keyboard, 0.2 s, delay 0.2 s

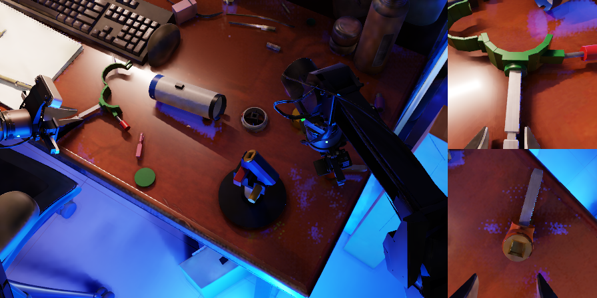R 167 801 423, 20 97 10, 23 5 -97, 44. L -345 865 557, 74 50 45, 52 0 -85, 27. Camera 879, -3 88 48, 100 3 0

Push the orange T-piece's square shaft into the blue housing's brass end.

R> d2 f5 w1 L> f1
